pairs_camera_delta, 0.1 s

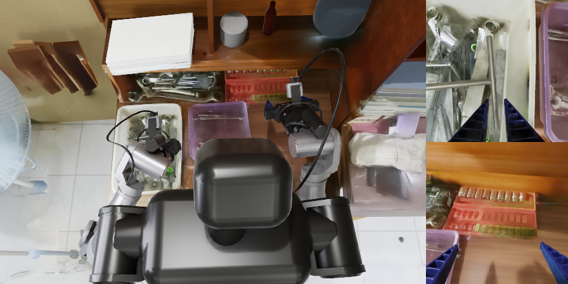R 234 -141 1115, -13 -56 82, 99 -17 4, 103. L -158 9 1195, 9 -19 98, 98 -14 -12, 22. Camera 1210, -1 -32 -95

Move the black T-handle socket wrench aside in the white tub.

L: position x=+0 y=+2 z=+8 rotation rx=-0.3 ry=-0.2 rz=+0.1 grip=-1
